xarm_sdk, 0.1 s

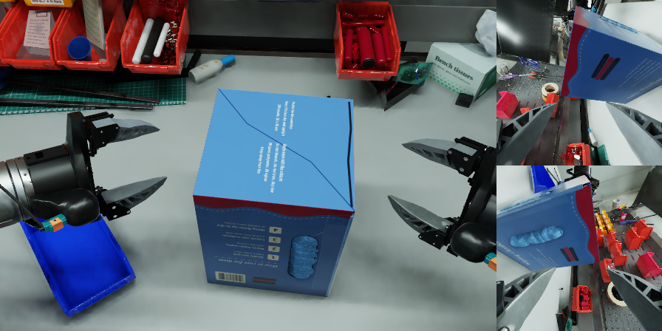R 448 -168 201, 60 79 -15, 26 -2 97, 76. L 459 144 199, 58 -80 -17, -26 2 -97, 75. Camera 73 -8 658, 63 5 -77, 9 -100 0
right.set_servo_cartesian([447.5, -167.9, 201.2, 98.6, -12.3, 141.0])
right.set_gripper_position(850)
left.set_servo_cartesian([458.5, 144.2, 199.3, -100.0, -11.4, -142.1])
left.set_gripper_position(837)

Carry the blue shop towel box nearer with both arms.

finish()
